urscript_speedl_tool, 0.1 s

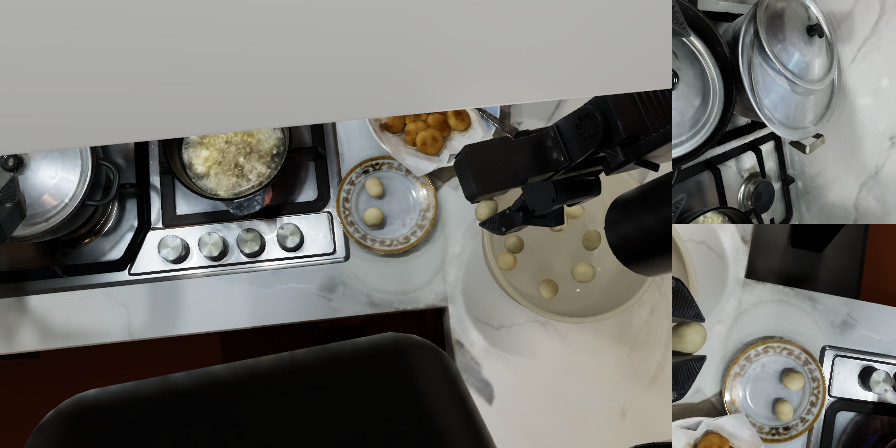R 185 680 164, -23 97 -7, -27 1 96, 25. L -398 615 195, 12 57 81, 99 0 -15, 103. Camera 874, 0 98 21, 100 0 0

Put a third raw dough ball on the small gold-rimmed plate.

speedl(in_tool([-0.005, 0.048, 0.078, 0.00, 0.00, 0.00]), a=5) # right
rq_move(198) # right
speedl(in_tool([0.000, 0.000, 0.000, 0.00, 0.00, 0.00]), a=5) # left
rq_move(0) # left
